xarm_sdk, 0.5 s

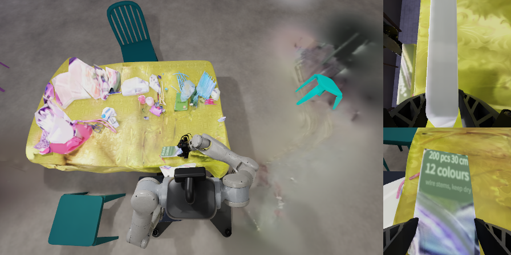R 290 83 51, -1 64 -76, 100 1 0, 64. L 128 176 -63, 94 -34 0, 0 -1 -100, 26. Camera -19 -15 1275, 37 0 -93, -5 -100 -2
right.set_servo_cartesian([289.9, 82.6, 51.5, 179.8, -40.2, 90.9])
right.set_gripper_position(664)
left.set_servo_cartesian([127.9, 175.8, -63.3, -89.8, -0.3, -110.0])
left.set_gripper_position(272)

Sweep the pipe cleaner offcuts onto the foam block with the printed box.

right.set_servo_cartesian([308.7, 103.3, 50.6, 179.8, -40.0, 90.9])
right.set_gripper_position(244)
left.set_servo_cartesian([127.4, 205.4, -63.9, -89.8, -0.3, -109.9])
left.set_gripper_position(0)
